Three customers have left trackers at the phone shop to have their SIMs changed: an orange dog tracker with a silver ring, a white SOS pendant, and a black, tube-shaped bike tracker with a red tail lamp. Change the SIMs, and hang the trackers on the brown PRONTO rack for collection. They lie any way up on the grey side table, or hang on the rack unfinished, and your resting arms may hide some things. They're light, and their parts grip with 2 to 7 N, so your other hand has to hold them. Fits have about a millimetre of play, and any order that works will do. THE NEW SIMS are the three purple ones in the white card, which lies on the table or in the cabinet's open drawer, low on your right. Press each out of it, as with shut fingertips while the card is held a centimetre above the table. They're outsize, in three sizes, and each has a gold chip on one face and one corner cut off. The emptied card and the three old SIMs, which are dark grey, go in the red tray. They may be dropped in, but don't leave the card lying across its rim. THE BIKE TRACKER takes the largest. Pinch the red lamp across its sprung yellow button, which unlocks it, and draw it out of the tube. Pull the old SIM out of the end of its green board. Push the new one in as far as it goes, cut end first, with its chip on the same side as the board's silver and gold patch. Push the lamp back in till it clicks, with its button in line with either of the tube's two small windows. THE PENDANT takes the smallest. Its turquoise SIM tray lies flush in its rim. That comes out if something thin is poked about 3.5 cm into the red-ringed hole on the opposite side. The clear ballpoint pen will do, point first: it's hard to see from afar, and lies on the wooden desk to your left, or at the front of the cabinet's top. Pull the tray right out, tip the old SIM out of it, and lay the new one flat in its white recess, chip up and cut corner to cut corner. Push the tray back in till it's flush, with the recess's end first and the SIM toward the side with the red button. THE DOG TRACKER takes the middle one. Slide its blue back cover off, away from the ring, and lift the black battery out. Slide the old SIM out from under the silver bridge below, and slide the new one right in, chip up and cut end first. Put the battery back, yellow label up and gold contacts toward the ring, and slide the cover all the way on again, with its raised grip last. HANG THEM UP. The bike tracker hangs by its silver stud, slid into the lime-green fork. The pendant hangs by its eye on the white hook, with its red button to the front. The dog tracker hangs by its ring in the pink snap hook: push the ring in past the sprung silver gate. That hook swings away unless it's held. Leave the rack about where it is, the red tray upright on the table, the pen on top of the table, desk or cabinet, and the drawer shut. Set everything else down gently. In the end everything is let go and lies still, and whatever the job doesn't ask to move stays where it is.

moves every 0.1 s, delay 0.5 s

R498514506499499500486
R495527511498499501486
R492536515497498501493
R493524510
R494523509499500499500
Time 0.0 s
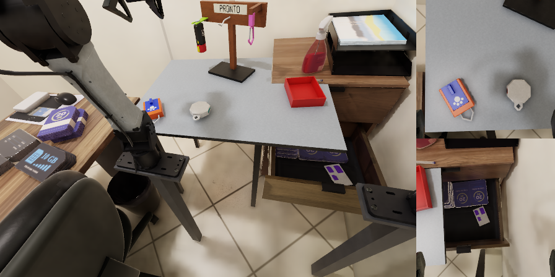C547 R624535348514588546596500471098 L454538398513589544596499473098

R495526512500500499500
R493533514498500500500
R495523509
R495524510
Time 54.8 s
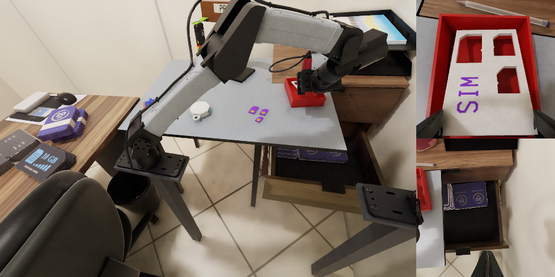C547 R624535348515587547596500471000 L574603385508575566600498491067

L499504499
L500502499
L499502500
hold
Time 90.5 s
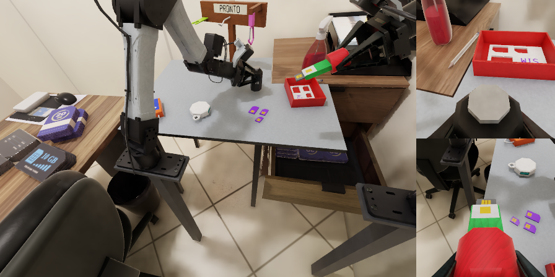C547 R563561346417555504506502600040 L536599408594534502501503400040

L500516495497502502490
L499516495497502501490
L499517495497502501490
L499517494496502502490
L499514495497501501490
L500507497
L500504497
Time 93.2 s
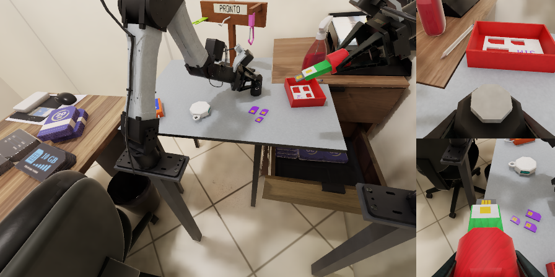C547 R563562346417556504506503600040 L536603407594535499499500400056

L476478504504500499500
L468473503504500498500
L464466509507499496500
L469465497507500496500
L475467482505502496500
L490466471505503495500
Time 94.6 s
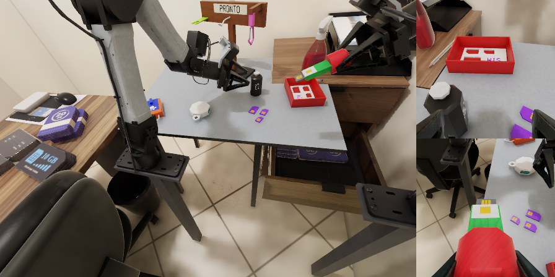C547 R563562346417556504506503600040 L525590393595532497496503400068

L503478475498497497500
L504473469498497496500
L503478481499496497500
L502480481498496498500
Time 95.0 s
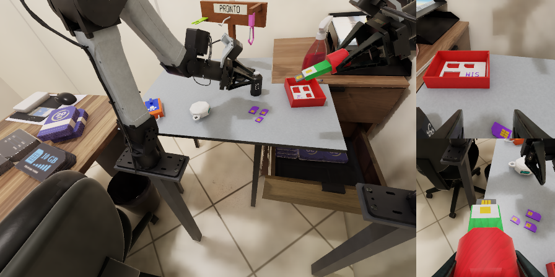C547 R563562346417556504506503600040 L527584382596528494493503400039

L502482477497496498500
L502478468497497498500
L501484481497496498500
L502484483497495498500
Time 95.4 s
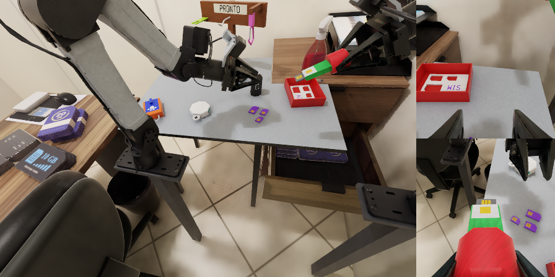C547 R563562346417556504506503600040 L528578371596525492492502400039

L502484480497494498500
L503479475498495497500
L502481484498494497500
L507494493497494499500
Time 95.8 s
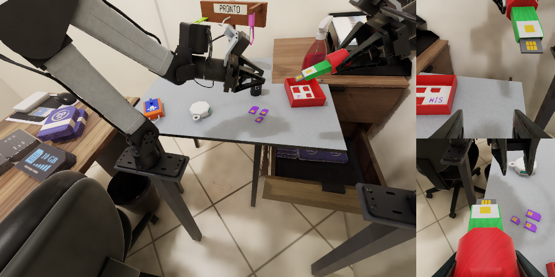C547 R563562346417556504506503600040 L530572361597523490490501401039

L510504498497494501500
L512507500497494501500
L511507502498494501500
L509505503498495501500
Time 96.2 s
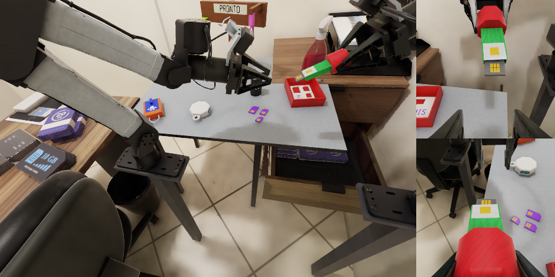C547 R563562346417556504506503600040 L531566351597520489488500401039

L507504503499495501500
L507502503499496500500
L507499503500496499500
L505497506500496499500
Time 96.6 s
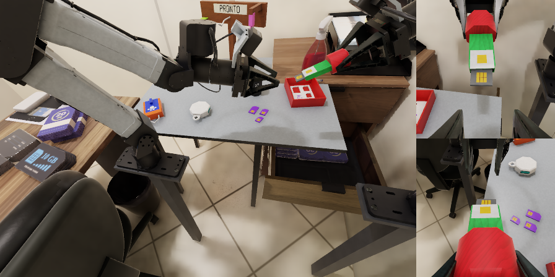C547 R563562346417556504506503600040 L534567348597520489489498401039

L504493509500496498500
L503491509501496498500
L503491509501496497500
L503490508501496497500
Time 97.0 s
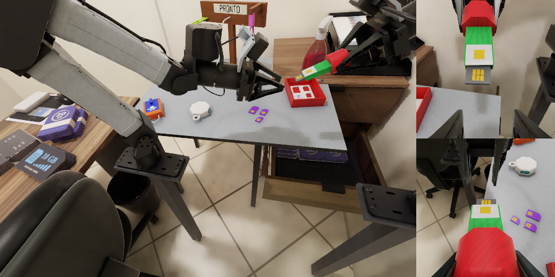C547 R563562346417556504506503600040 L537569346597522490490497401039

L502491508500496498500
L502492508500496498500
L502492508500497498500
L502492507500497498500
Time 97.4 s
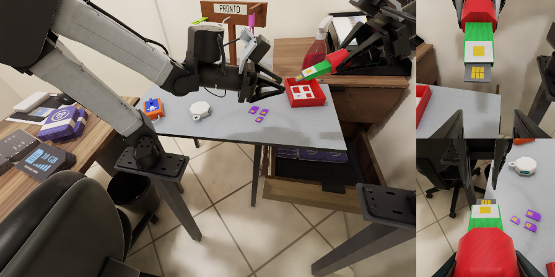C547 R563562346417556504506503600040 L537570346597522490490497401039

L502492504
L502492504
L502493503
L501495502
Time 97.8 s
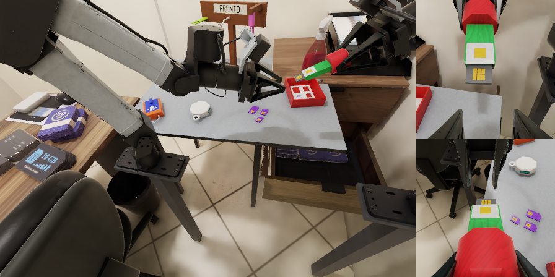C547 R563562346417556504506503600040 L537570347597522491491497400039

L500497501
hold
hold
L507498500501500499500
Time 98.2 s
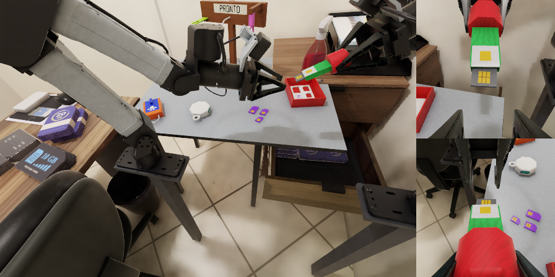C547 R563562346417556504506503600040 L538569348597521492493497400039

L513497499502499499500
L515500498
L514505497
L512506496
L511505496
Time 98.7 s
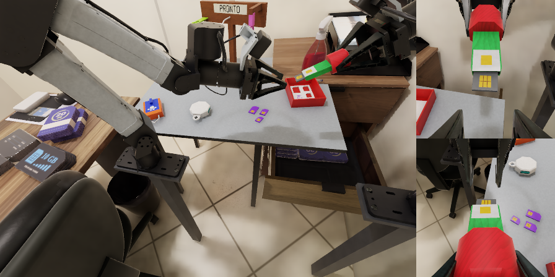C547 R563562346417556504506503600040 L538568348598520493493497400039

L511506495
L511506495
L511506494
L509506495
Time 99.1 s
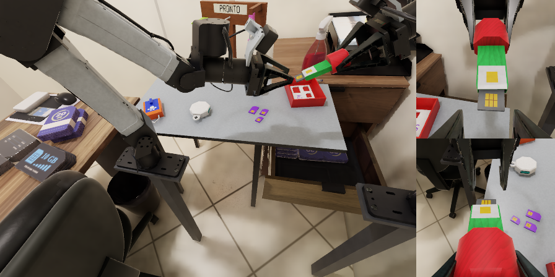C547 R563562346417556504506503600040 L542566349598518495495499400039

L506506495
L503507495
L502507494
L502507494
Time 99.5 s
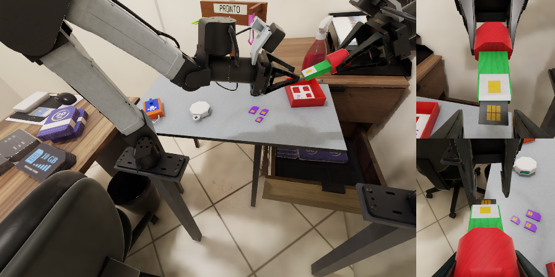C547 R563562346417556504506503600040 L545566349598518495495499400039

L502506495
L501504498
L500502499
hold
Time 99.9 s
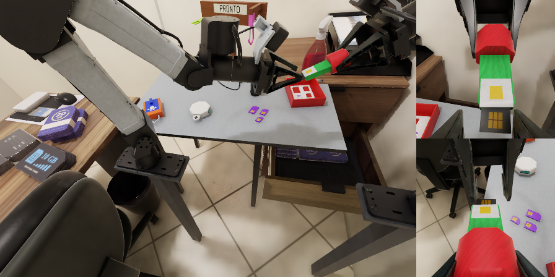C547 R563562346417556504506503600040 L546566349598518495495499400039

hold
L500501499500500500494
L500501499500500500494
L500501500500500501488
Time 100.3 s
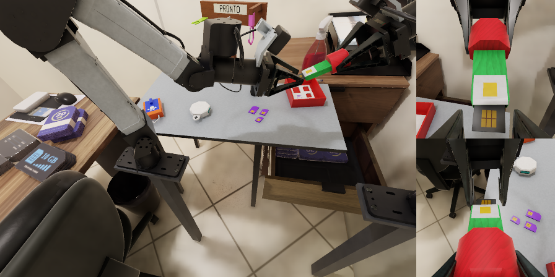C547 R563562346417556504506503600040 L547567348598520494494499400039

L500501500500500501488
L500501500500500500488
L500500500500500500488
L500501500500500500488
L500500500500500500494
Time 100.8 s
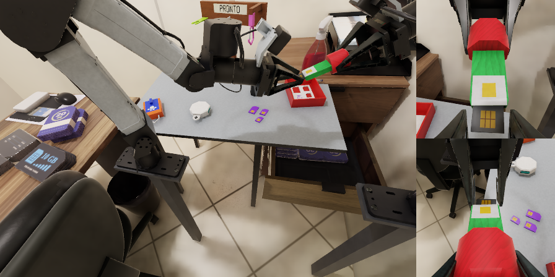C547 R563562346417556504506503600040 L547567348598519494494499400031

L500501500500500500494
L500501500500500500494
L500501500500500500504
hold
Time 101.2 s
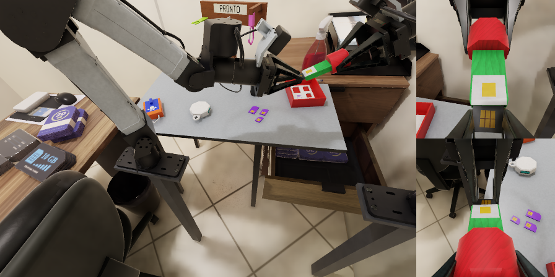C547 R563562346417556504506503600040 L547567348598520494494499400023

hold
L491505503500499501500
L482510506
L480511505
L480512504
L483510503
L484509503
L484508501500500502500
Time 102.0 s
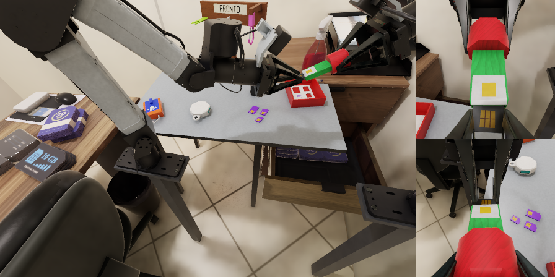C547 R563562346417556504506503600040 L547567348598519494494499400024

L485506500
L485504500
L485506500
L485506500
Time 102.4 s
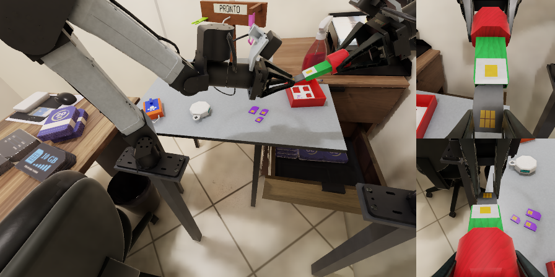C547 R563562346417556504506503600040 L543570348598520495495498400024

L485505500
L487504499
L489504497
L495499497
